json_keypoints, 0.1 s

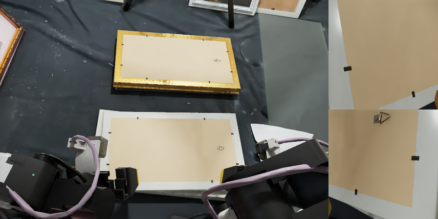R 134 -245 66, 34 57 -75, 22 -82 -52, 94. L 92 50 60, 59 -41 -70, -1 -87 50, 94. Camera -116 -25 730, 52 -2 -86, 14 -98 11
{"right": {"points": [93.6, -312.6, 156.3, 121.7, -197.6, 95.9, 147.1, -291.6, 36.6]}, "left": {"points": [21.2, 98.5, 143.8, 91.2, 0.2, 88.2, 92.5, 99.2, 31.8]}}

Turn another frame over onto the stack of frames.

{"right": {"points": [90.7, -297.6, 157.0, 118.8, -176.5, 110.3, 141.7, -262.7, 39.4]}, "left": {"points": [18.5, 89.6, 161.1, 84.8, -15.8, 114.6, 85.1, 76.0, 46.9]}}
